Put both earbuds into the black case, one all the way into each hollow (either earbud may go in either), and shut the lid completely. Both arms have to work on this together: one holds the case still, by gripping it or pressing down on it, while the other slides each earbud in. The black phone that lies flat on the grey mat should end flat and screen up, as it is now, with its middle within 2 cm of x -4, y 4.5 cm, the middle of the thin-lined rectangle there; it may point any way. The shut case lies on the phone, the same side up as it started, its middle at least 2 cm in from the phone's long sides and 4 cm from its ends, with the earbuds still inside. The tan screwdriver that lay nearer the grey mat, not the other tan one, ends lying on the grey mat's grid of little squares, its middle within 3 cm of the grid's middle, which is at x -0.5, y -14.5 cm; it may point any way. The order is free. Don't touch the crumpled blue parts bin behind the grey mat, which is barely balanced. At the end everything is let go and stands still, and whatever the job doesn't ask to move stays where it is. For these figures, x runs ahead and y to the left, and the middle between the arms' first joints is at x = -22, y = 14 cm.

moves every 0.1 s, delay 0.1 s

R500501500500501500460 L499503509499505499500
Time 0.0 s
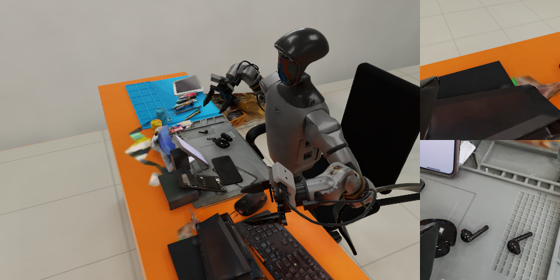C536 R501651509446559440429507570082e560649532 L519633371404530502501497600082e595640390

R500502500500502500460 L498505518497509499500
R500505499500505501466 L496511538494519498500
R499506498501508501485 L495514552491527497500
R500507497501510501494e510503495 L494518560490531496500
R500507497501510500500e509502496 L494518563489532496500
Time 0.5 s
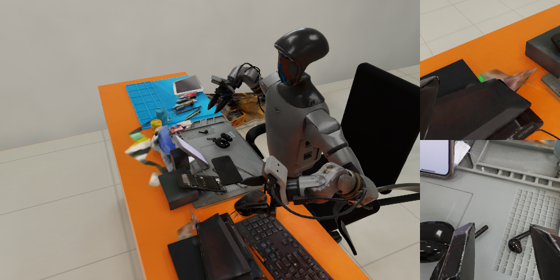C536 R500653509441558444435507576035e562650530 L517637385408533523525502597082e595639390

R503506495500509499500 L494518563489532496500
R501505496501509500500 L495519561489532496500
R501505497501509500500 L496519556491530495500
R501505497501508500500 L497520552492527495500
R502505496500506500500 L498520548492525495500
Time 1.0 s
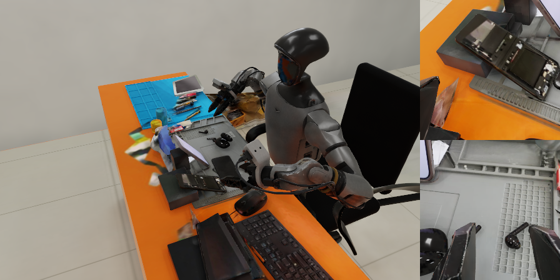C536 R501656508433560455448506585034e565651528 L514643412430543557567513573082e588637387

R502503495499504501500 L499520546492524495500
R500502495499504502500 L499520546492524495500
R500503495500504502500 L499521546492524495500
R499504494499504502500 L499523548491526494500
R499503494499504502500 L499524549491527494500
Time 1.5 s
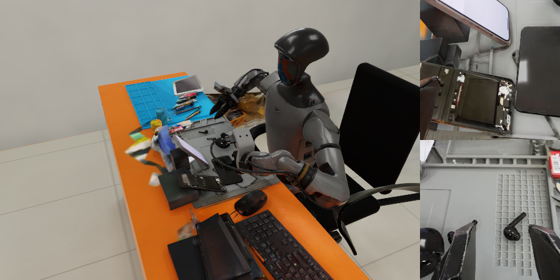C536 R501659508430560463456505590034e572647529 L513649433458552574590516540082e572637386

R498504495499504503500 L497525551490528494500
R498505496499504503500 L497525553489528494500
R496505496499504504500 L496524551488528495500
R496507499500504504500 L496523549488528496500
R496509500500504505500 L495521542489525497500
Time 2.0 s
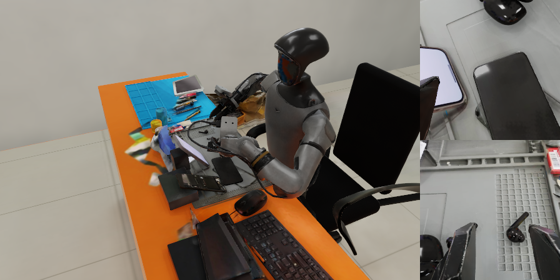C536 R501662507425558467463505593034e577644528 L512657459497563577599511494082e548638397

R495510502500504506500 L494518538490522497500
R494511503500502506500e510500492 L494515531492518498500
R494512503500501507500e508499494 L494512528493517499500
R494512502500501507500 L494509524494515500500
R493511501499501508500 L494508522495514501500
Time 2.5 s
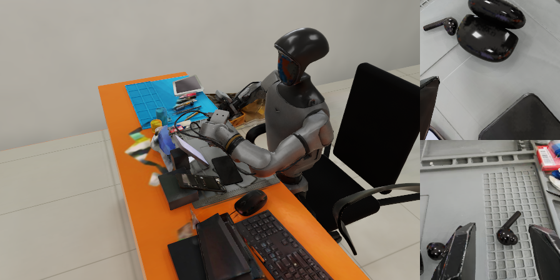C536 R498667509419551471468503595034e581645524 L510664476525570567593503462082e534635415

R494510501499501507500 L495506518495511501500e489485531
R495508500500501506500 L495506515496510501500e492484529
R496506500500501505500 L498503513497508499500
R497504499500501504500 L500502512498507499500
R498501499 L499500507499504500500
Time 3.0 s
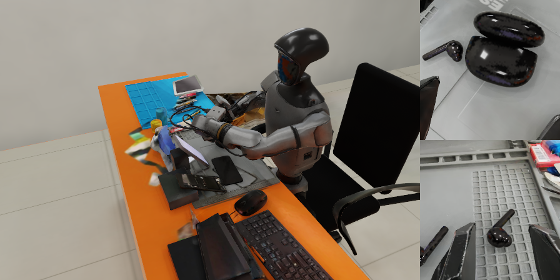C536 R496672510415545473470501595034e582648520 L509667484535574558585500448082e530631428

R499499498 L499499505499503501500
R499498498 L500499503
R499498498 L500498502
R500497498 L501498502
R500497498 L501498502
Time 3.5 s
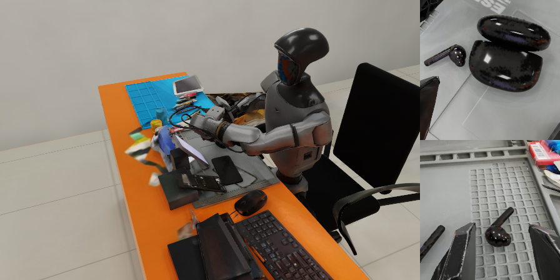C536 R496673510414544473471501596034e582648520 L509667485537574557584499446082e529630432

R500497498 L501498502
R500497498 L501498502
R500497498 L501497502
R500497498 L501498502
R500497498 L501497502
R500498499 L501497502
L501497502
L501497502
L501498502
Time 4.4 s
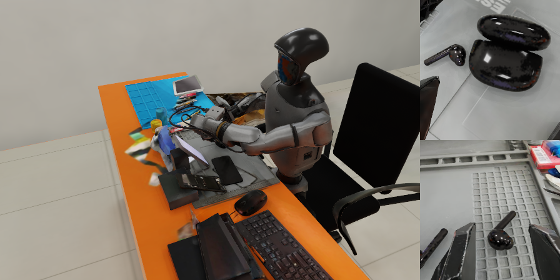C536 R496672509414543473470501596034e582648519 L509667485537574557584499446082e529631432

L501498502
R500503499 L504501503499503501500
R499507498 L507504503499504501500
R499510498 L512510505499506501500
R499511499 L515514506499506502500
R499508499 L511515506499505502500
R499506499 L508513507499504502500
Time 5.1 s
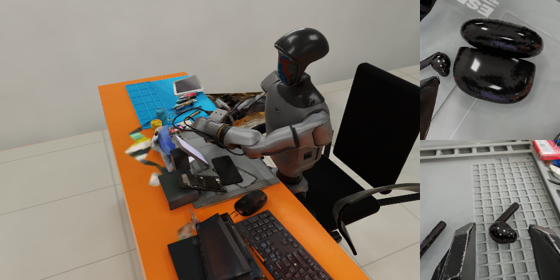C536 R496676509414543473471501596034e582649519 L512671486540573555582499443082e530633432

R499502499 L504511506
L503510505e499497503
L502507504e499495502
L503503504
L501500504
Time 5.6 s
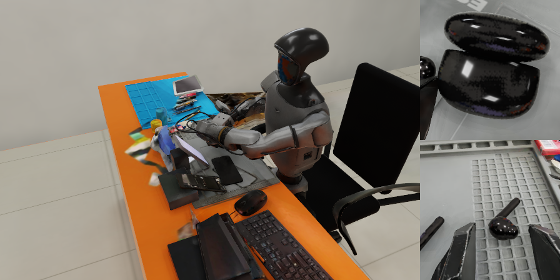C536 R495677509414543473471500596034e582649518 L514677487540574554581499442082e530634433

L501498504
R500500499499500500492 L501498503500501501492
R500500500500500500492 L501497503500501501492
R500501500500500500484 L501498503500501501484
R500501500500501500484 L501498502500501501484
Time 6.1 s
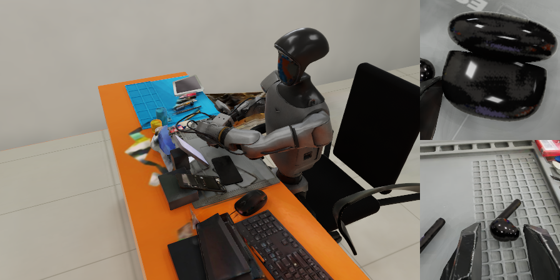C536 R495677509414543473470501596024e582650518 L514677487540574554581499441072e530634433

R500500500500500500486 L501498502500501501484
R500500500500500500489 L501498503500501501484
R500500500500500500490 L501498503500501500484
R500500500500500500494 L501498503500501500492
R500500500500500500494 L501498502500501500492
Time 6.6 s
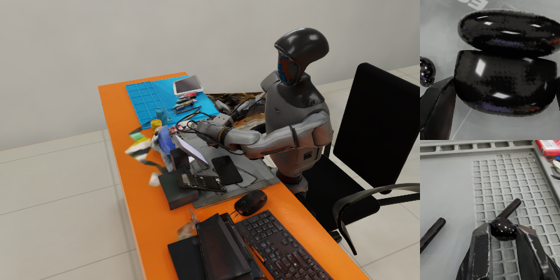C536 R495677509414543473471501596015e582650518 L514677487539574554581499442059e530634432

R500496500500500500494 L501494502501500500492
R500493500 L501490503
R504486497502494498490 L501482503506496497490
R507482494503488495490 L500476503510492495490
R512480489504479491490 L499476501515488492490
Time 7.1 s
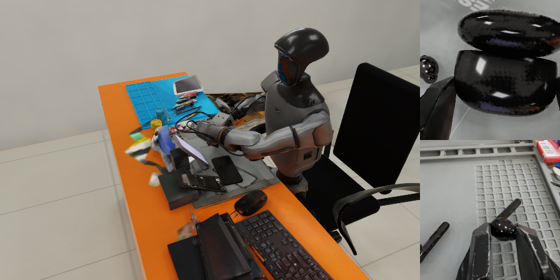C536 R496674508416545470467499594015e581648521 L514674486539571558584499445059e531634430

R515481486504474489490 L500479502517488491490
R518482485505472488490 L499480501518486490490
R518482486505472488490 L498479501519485491490
R518481486505473488490 L497479500519485490490
R517481487505473488490 L497479500520485491490
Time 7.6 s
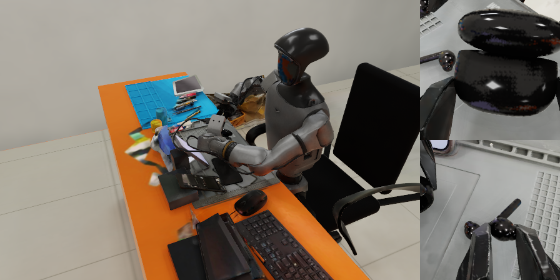C536 R503666501443560444431501572015e574637534 L512668483531549582594496467058e534639418

R517481488505473488490 L496479499519486492490
R517481489506473488490 L497479499518487492490
R516481490506474488490 L497480501515490494490
R515481490505474488490 L498482502512492495490
R513481491504476489490 L498485502509495498490
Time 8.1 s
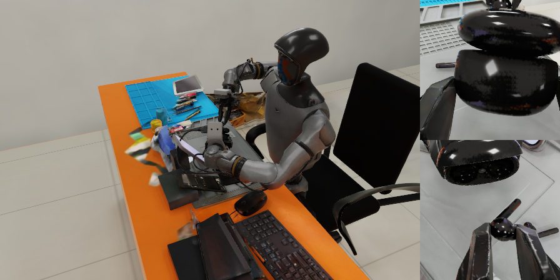C536 R512658494485574434406511533015e561624542 L510664481515524596598487487058e541646411

R511482492504478491490 L500488503506497499490
R508485493503483493490 L500490503504499500490
R505487494502486494490 L501491504503501501490
R502490496501491496490 L501493504
R500492498500495498490 L501493504
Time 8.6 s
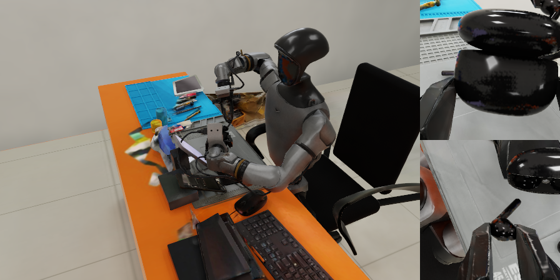C536 R518653491516578440403523503015e549616543 L510662481511519598599485492058e542648410

R498495499 L501493503
R496495499e499494499 L501493503
R496496499 L501493504
R495496499 L501493504
R494495499 L501493503
